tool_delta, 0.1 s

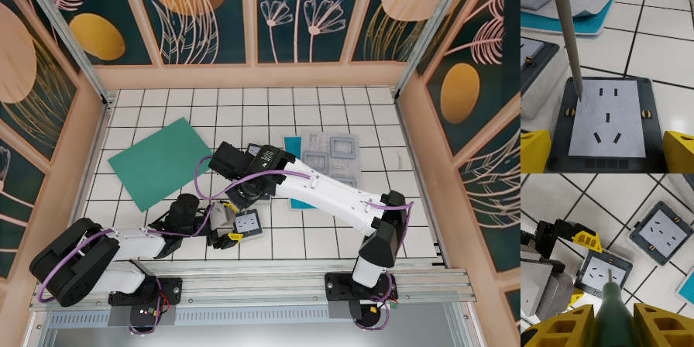R -45 724 342, -21 94 27, 76 -2 65, 26. L -77 879 318, 86 46 23, 26 0 -97, 74. Camera 933, 0 87 49, 100 0 0

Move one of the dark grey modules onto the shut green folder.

R499499499500500500474 L517501496500508505501
